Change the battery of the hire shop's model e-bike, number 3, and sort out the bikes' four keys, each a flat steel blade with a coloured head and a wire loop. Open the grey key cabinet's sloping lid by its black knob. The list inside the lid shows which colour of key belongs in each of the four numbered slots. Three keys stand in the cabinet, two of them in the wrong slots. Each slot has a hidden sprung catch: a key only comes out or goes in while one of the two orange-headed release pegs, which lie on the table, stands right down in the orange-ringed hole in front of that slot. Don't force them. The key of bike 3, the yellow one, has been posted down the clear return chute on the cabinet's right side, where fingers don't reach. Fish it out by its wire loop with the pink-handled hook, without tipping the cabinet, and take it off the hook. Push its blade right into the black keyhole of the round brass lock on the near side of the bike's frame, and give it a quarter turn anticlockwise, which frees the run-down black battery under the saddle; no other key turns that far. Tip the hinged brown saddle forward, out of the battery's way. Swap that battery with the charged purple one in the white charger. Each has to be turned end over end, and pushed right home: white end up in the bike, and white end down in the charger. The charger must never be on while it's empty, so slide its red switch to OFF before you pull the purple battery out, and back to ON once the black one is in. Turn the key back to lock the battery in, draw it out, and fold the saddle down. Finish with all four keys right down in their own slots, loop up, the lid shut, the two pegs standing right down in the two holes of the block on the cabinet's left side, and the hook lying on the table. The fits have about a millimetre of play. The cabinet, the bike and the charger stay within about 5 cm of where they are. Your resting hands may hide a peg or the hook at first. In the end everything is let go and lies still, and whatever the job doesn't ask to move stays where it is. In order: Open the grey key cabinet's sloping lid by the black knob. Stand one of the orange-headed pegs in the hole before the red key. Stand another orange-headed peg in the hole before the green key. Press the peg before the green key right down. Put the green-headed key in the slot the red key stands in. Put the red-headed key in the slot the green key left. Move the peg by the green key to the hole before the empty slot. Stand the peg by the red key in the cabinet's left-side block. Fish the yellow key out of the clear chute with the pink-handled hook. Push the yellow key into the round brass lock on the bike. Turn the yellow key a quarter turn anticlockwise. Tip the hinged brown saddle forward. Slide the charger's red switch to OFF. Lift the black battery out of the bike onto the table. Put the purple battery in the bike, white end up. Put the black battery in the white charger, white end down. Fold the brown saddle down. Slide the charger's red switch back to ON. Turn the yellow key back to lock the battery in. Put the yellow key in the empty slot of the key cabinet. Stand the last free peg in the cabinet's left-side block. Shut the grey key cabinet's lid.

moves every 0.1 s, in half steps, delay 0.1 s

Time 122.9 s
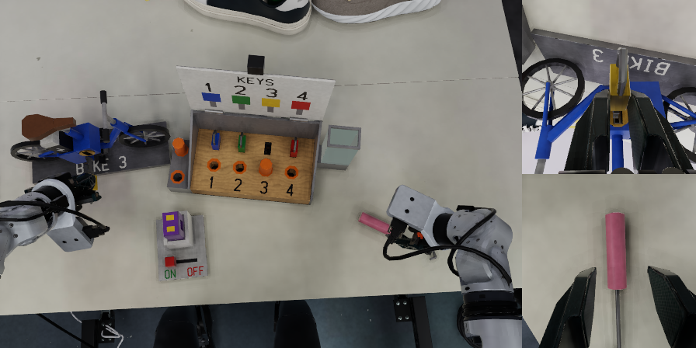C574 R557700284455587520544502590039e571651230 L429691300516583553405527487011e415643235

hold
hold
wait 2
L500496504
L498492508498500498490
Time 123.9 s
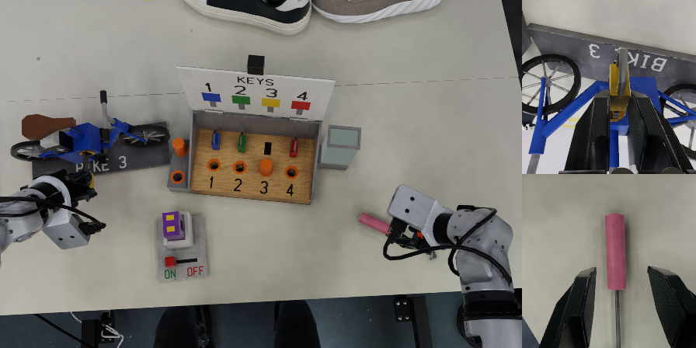C574 R557700284455587521544502590039e571651230 L428690301516584552405527486011e415643236

L501500510
L497500510
L499498516
L499498514
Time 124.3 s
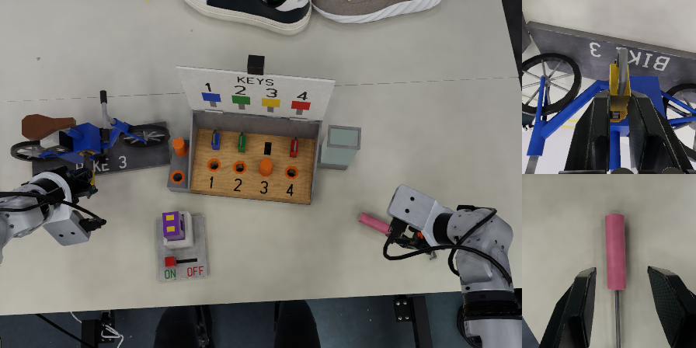C574 R557700284455587521544502590039e571651230 L428691303516584551405527486011e416644237

L498496508
L500496504
L502496504
L500496504
L502496504
L502496504
L502496504
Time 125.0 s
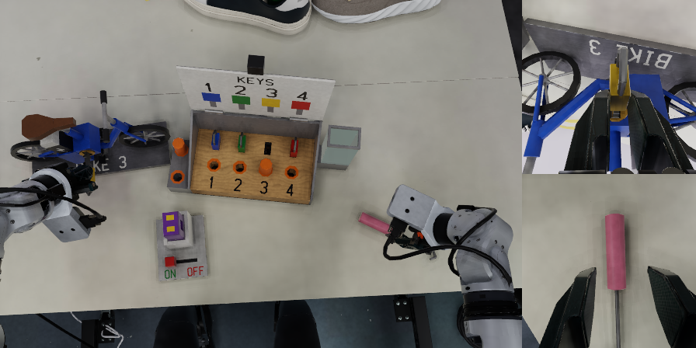C574 R557700284455587521544502590039e571651230 L428691304516584551405527486012e416644239

L500498502
L500498502
hold
L499498514
L497498526
L496500534
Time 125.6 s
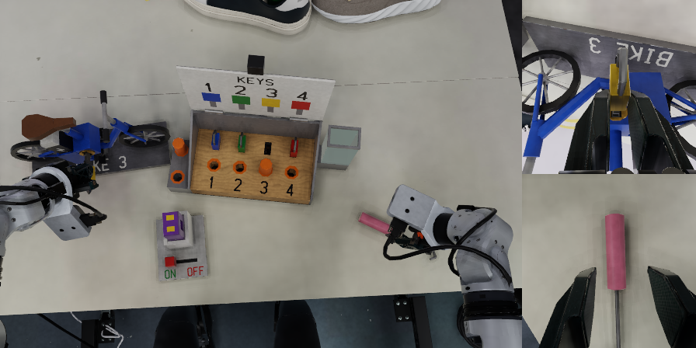C574 R557700284455587521544502590039e571651230 L428691305516584551405526486012e417644240

L494500534
L497500520
L494500508
L500498504500498500519
